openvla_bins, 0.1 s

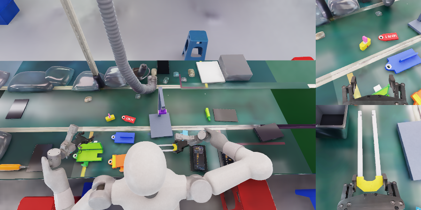R 124 311 1226, -71 41 57, -4 -83 55, 54. L -464 201 1103, 30 -31 90, 93 32 -20, 70. Camera 1244, 2 -55 -84

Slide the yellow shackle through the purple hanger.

128 128 128 128 128 128 46 128 128 128 128 128 128 255
